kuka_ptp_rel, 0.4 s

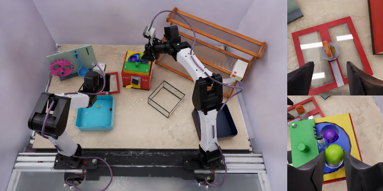R joints 19 128 116 -26 -46 -29, 511 -11 201, 29 86 -43, 95 -32 -1, 32. L joints -14 97 40 27 -5 -2, 422 213 69, 85 -13 -50, -16 -99 -1, 57. Camera -155 3 963, 48 -2 -88, 0 -100 2

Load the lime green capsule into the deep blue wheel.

R: PTP_REL {A1 -0.02, A2 -0.77, A3 -3.94, A4 3.05, A5 -0.03, A6 -0.01}
R: GRIP(0.0)
L: GRIP(57.1)
